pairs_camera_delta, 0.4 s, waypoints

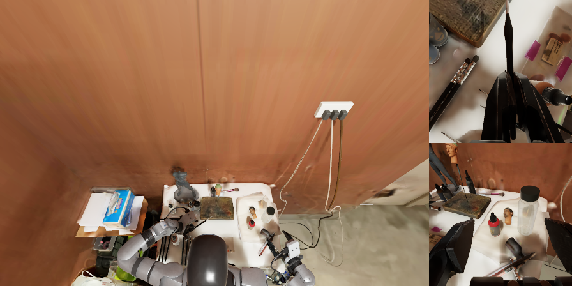R 275 415 831, -36 -52 77, 93 -24 28, 80. L -106 431 951, 58 35 74, 51 55 -66, 5. Camera 1087, 0 -65 -76

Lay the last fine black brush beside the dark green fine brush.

R: rotation rx=+0.1 ry=+0.0 rz=-0.1 | L: position x=-31 y=+30 z=-39 rotation rx=-5.3 ry=-11.6 rz=-20.1 grip=-5
